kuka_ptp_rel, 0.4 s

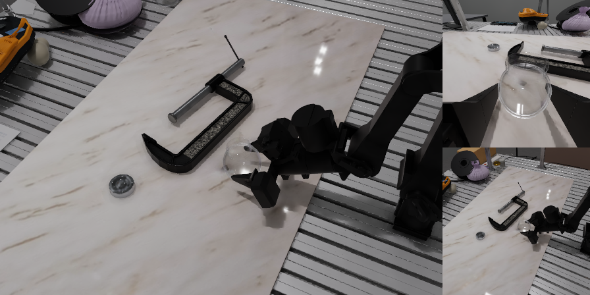R joints 7 88 9 53 0 -1, 332 41 41, 89 11 -43, 13 -99 1, 73. Camera 84 564 737, 33 -58 -74, -89 -46 -4

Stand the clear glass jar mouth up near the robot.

PTP_REL {A1 -0.68, A2 17.17, A3 -2.48, A4 24.31, A5 -0.66, A6 -0.30}
GRIP(61.6)
